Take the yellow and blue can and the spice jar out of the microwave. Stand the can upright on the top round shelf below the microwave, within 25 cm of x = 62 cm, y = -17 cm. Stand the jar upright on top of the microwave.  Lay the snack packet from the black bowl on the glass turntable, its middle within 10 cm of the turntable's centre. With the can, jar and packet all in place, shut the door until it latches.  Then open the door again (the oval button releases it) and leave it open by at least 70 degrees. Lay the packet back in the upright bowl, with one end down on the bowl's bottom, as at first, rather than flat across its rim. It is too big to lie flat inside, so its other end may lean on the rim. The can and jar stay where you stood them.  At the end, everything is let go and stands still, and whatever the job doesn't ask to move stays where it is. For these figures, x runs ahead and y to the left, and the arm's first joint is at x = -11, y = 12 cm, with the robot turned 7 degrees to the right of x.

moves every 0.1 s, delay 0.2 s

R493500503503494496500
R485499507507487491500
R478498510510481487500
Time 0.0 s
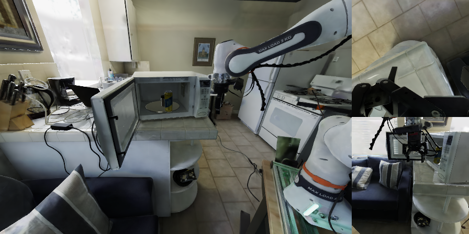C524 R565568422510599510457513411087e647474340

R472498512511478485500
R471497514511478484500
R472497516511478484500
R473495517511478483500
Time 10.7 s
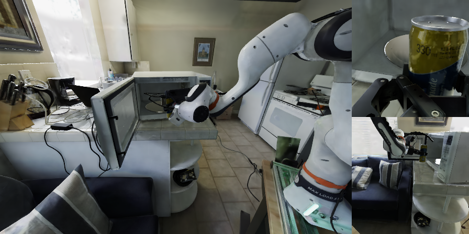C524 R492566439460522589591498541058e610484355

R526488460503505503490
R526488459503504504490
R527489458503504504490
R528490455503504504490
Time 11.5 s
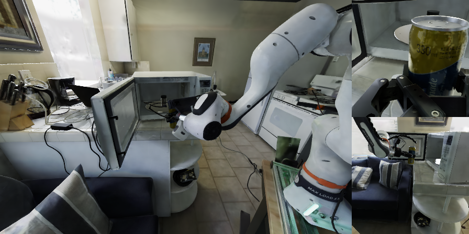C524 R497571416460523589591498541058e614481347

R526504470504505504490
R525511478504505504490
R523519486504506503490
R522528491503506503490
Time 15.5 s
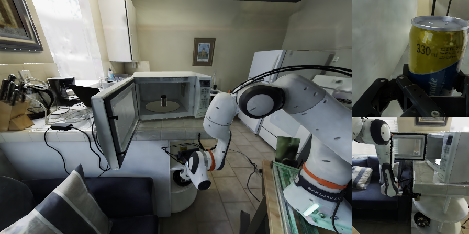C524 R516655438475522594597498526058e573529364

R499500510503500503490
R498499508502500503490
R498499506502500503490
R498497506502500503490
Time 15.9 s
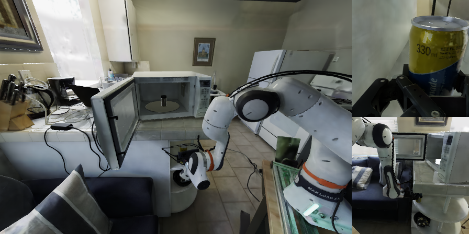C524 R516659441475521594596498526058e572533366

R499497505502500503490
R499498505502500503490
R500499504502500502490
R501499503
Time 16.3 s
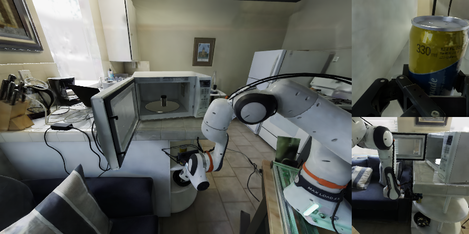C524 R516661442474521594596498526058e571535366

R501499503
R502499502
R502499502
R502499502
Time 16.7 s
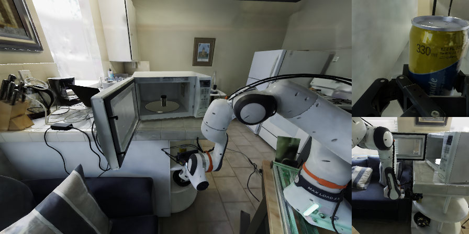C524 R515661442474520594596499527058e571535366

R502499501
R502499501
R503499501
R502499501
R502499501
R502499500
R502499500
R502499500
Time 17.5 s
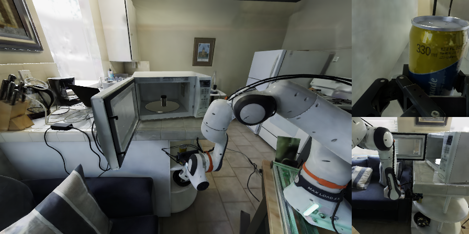C524 R515661442474520595596500527058e571536366

R502499500
hold
hold
hold
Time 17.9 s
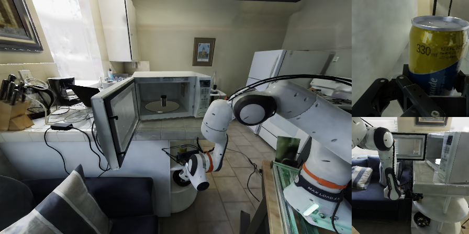C524 R516661443474519595596500527058e571536366

hold
R501499499500501500529
R501499499500501500529
R501499499500501500529
R500498499500501500522
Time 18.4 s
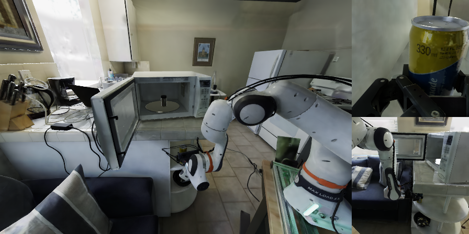C524 R516661443474519595596500527066e571536366

R500497500500501500513
R500497500
R500497500
R499497499
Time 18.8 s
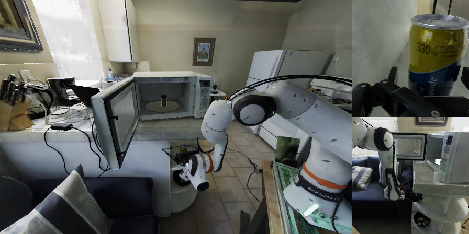C524 R516661443474519595596499526087e571536366

R499497499
R498497499
R498498499
R499498499
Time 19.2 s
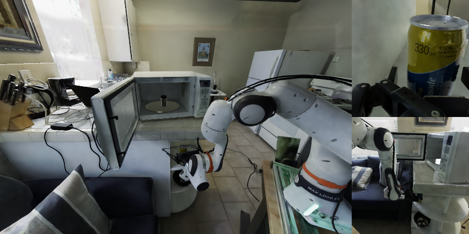C524 R516661443475519595597500526087e571536366

hold
R503496486
R506493471
R510490458
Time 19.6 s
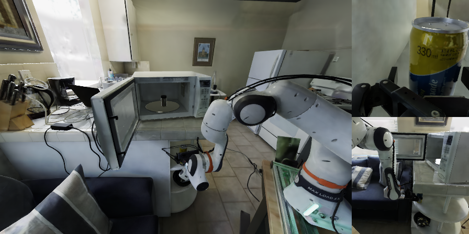C524 R516660442475519595597500526087e571536365

R510489461
R509484460
R507479461
R506475459
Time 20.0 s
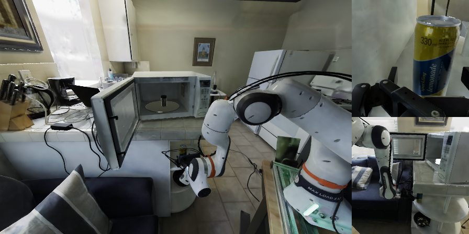C524 R517659431475519595597499526087e570532361

R505478466
R502467460
R500457454
R496440458501498500500
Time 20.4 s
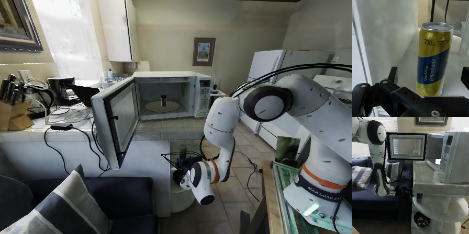C524 R517654421475519595597500525087e571527356

R491427464
R490418478501497500495
R490414490501498499495
R490414497501498499495
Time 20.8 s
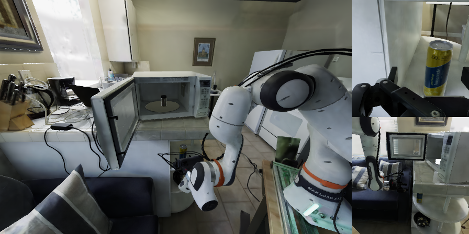C524 R512636407474517595596501527086e577514349

R490417498
R488421497499497499500
R487423496498497499500
R487424498498497499495
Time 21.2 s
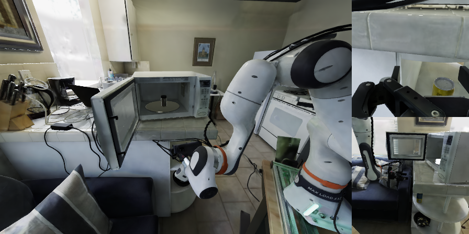C524 R507610407473513595596500527081e588499346

R486424500498497499495
R485431515498497499495
R484439528498497499500
R486459542498498499500
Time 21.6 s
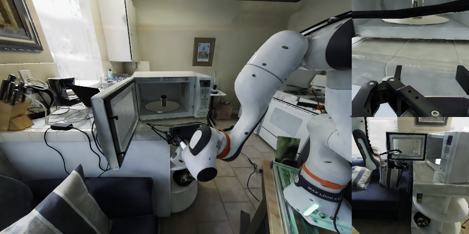C524 R502589406471512595596500529076e598490345

R485476549498498499500
R483488551499497499500
R483496540499496499500
R482500540499496499500
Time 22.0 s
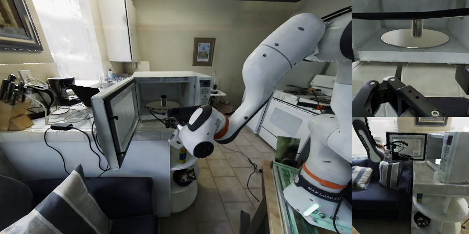C524 R500574419472513595596501528075e606485347

R479503541499497499500
R478504547500497498500
R479505541500497498500
R479506543500497499500
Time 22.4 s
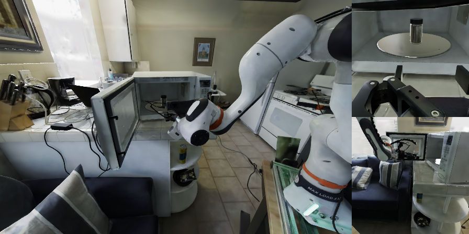C524 R498571430472513595596501528075e606486350

R478506545499497499500
R477505549499496499500
R479505543499496499500
R479505545500497499500
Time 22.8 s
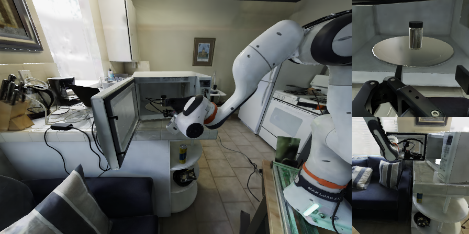C524 R495571441472513595596501528075e603488354

R479505546500497498500
R477506548500497498500
R479506542500496498500
R480507540500496499500
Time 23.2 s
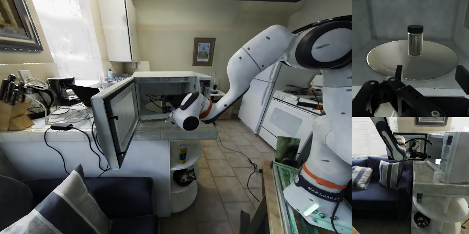C524 R493570453472513595596501528075e600491359

R481507536500496499500
R482507532500496499500
R483507529500497498500
R485507525500497498500
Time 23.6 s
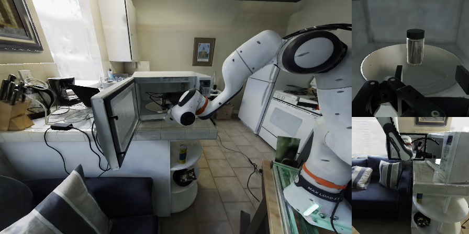C524 R490570463472513595596501528075e598494362

R486507521500496498500
R487507519499496499500
R488507517500496499500
R489507517500497498500
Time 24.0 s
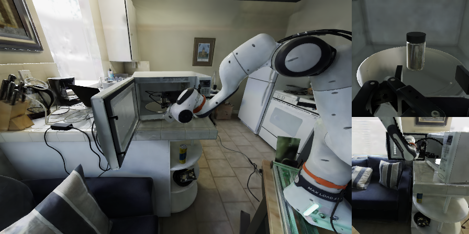C524 R489569468472513595596501528075e596496365

R489507516500497498500
R489508514500497498500
R490508512499497498500
R491508510499496498500
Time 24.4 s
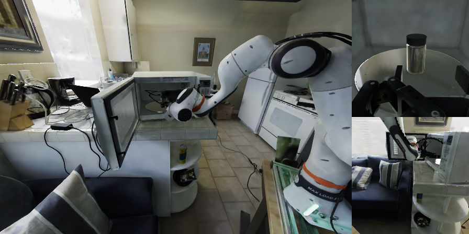C524 R488569471472513595596501528075e595497366

R492508509499497499500
R493508508500497499500
R493508507500497499500
R493508507500497498500
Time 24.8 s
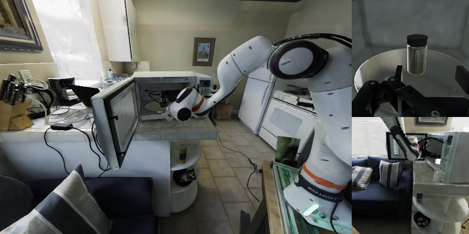C524 R487569471472513595596501528075e595498367

R494507506500497499500
R495504505
R497502502
R498500500
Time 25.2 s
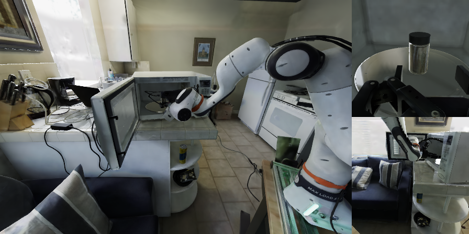C524 R486571473470514594595499531075e594499368

hold
R500499498
R501499498
hold
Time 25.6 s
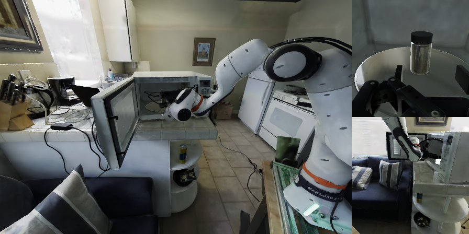C524 R485571474469514594595499531075e594500368

hold
hold
hold
hold
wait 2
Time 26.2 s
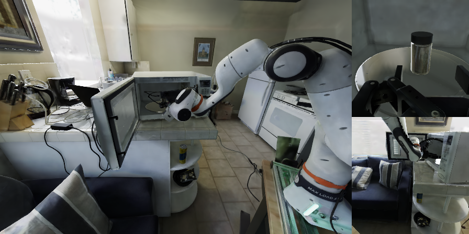C524 R485571473469514594595500531075e593500369

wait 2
R502500499
R502499499
hold
R502499500
R501498500
R497501514
R492503528
R486505541
R483508541
R479512545
R477514544
R476513542
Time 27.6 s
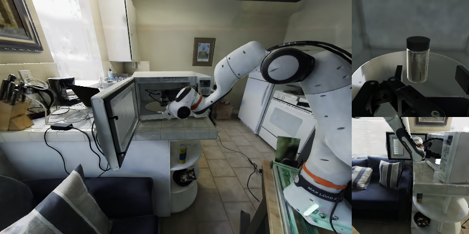C524 R485571482470513594595502530075e592504372

R477512539
R479511534
R482510527
R484510523
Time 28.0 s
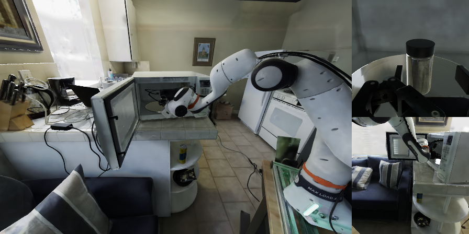C524 R481572491469513594595501531075e589510377

R486509520
R487509519
R489509518
R490510518
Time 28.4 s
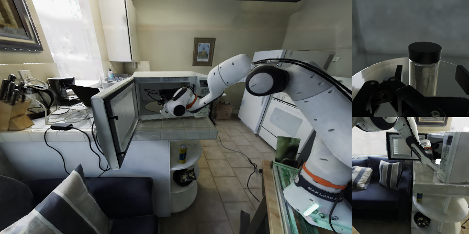C524 R479573496469512594595501531075e588515379

R490510518
R491510516
R492509513
R493509510
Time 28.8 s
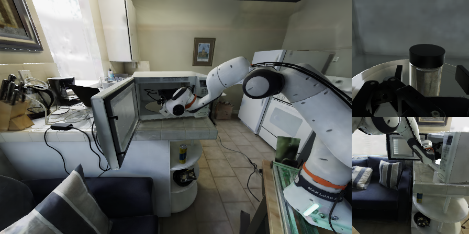C524 R478573498469512594595501531075e587517381

R493509508
R494509507
R495506506498501499460
R495502505499500499460
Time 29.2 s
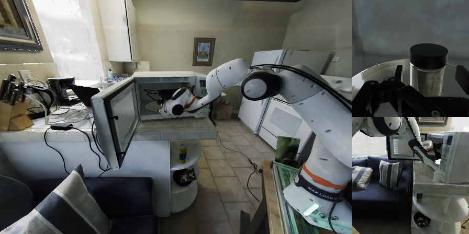C524 R477575500469513594595500531075e586520382

R496498503500500500460
R498496501500500500460
R499497500500500500460
R500498499500500500460
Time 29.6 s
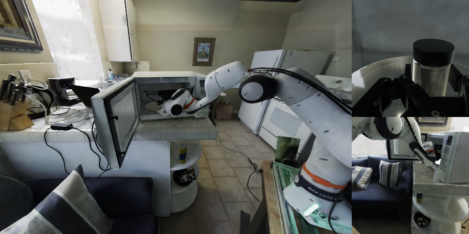C524 R476576501469514594595500531045e586522383

R501498499500500500460
R501498499500500500460
R501498499
R501498499
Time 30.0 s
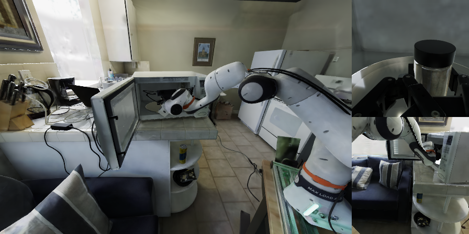C524 R476576501469514594595500531045e586522384

R501498499
R501498499
R501498499
R501498499
R501498499
R501498499
R501499499
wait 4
R503491495
R504482490
R509480476
R513483463
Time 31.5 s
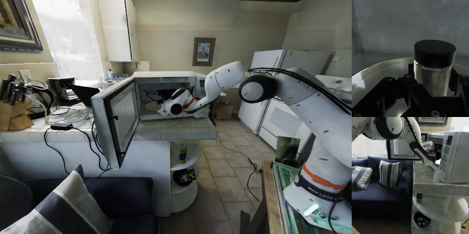C524 R476574501469514594595500531045e586521383

R517487453
R518491459
R522489459502502501490
R524487459503502502490
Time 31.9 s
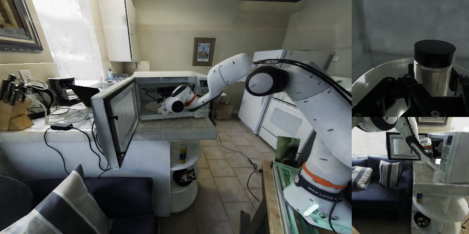C524 R477570490468516593594499533045e589512378

R525484457503502502490
R522484465503502502490
R522484463503502502490
R523485461503502502490
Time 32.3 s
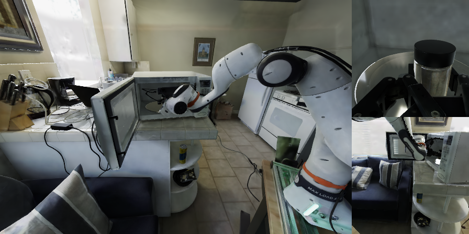C524 R481568478468517593594499533045e592503371

R524487457503502503490
R521488464503502503490
R521487463503502503490
R521485462503502503490
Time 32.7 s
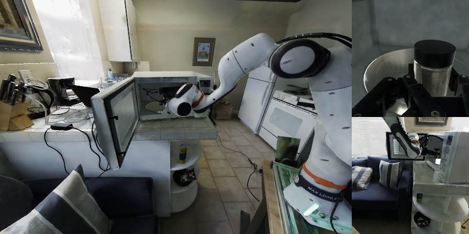C524 R485566467468517593594498533045e597496365

R522484458503502503490
R519485464502503503490
R517480468502503503490
R515474473502503503490
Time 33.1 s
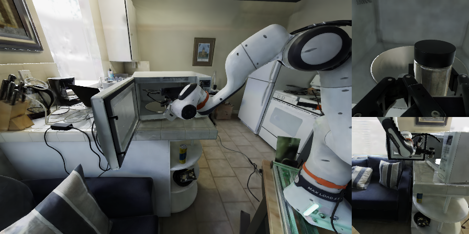C524 R488564457467516593594498533045e601490360

R510453478503503503490
R506435480503503502490
R500419486503503501490
R498412491502502501490
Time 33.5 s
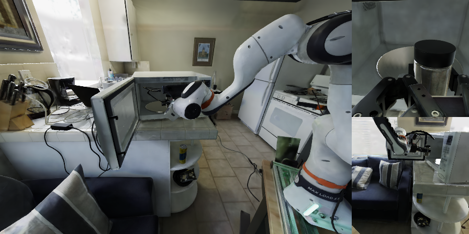C524 R490555447468516593594500533045e608485355

R494411495502502501490
R490414498
R486417499
R483419499
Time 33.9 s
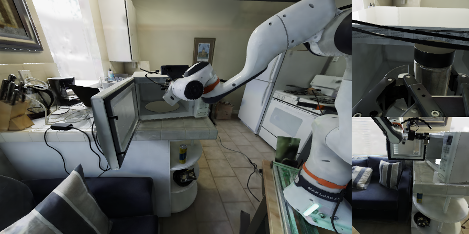C524 R490532444469515594595500532045e616481351

R481419503
R478418507
R477436518
R476455528
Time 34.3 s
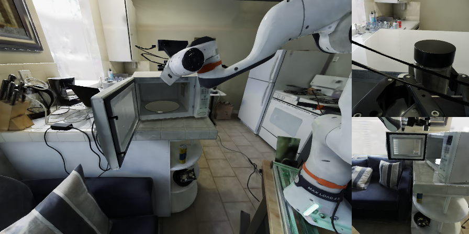C524 R487505442469514594595499531045e619479349

R475480541
R472497552
R470506558
R472506549
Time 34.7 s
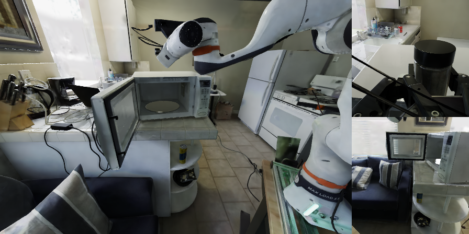C524 R484494448469514594595500532045e617481352

R472508547
R473509546
R473511549
R476510544
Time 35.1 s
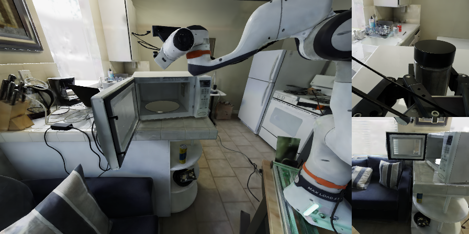C524 R479497461469515594595499531045e609485357

R478516537
R481519528
R483518521
R485517516
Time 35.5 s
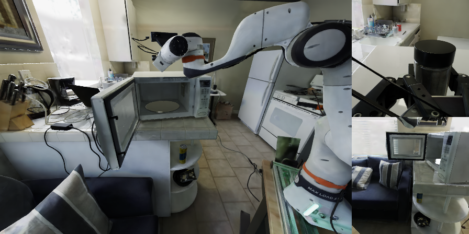C524 R476501470469515594595499531045e604489362

R488514514
R489511513502500503490
R491507512502500503490
R491506511503500503490
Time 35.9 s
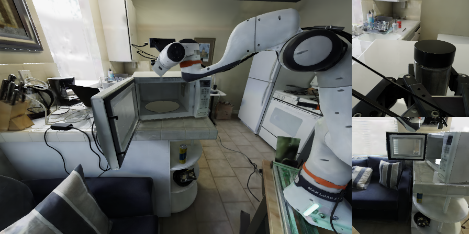C524 R474508472470517594595498531045e601492364

R491506510503500503490
R492507509503500503490
R492508508503500503490
R493506508503500503490
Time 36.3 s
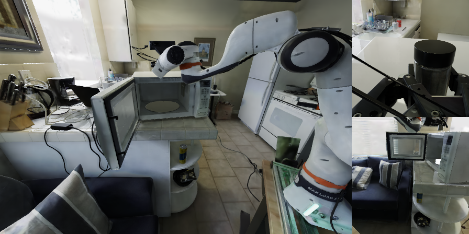C524 R474510473470517594595498531045e600493364

R493505507502500503490
R494503507502500503490
R494502506502500503490
R494501506502500503490
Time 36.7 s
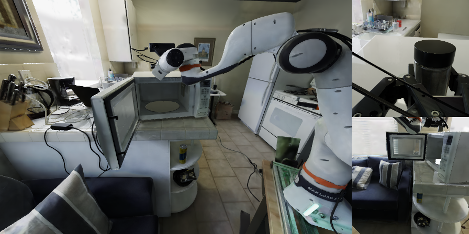C524 R474511474470516594595498531045e600493365

R494501506502500502490
R494501506502500502490
R494501506502500502490
R494500506502500502490
R495500505
R495500503
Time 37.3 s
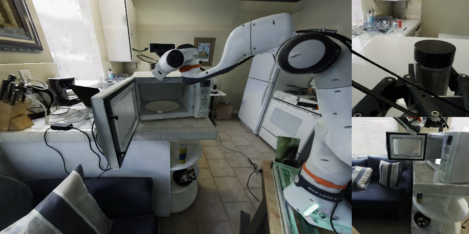C524 R473512474469515594595499531045e599494365

R497500501
R498500500
hold
hold
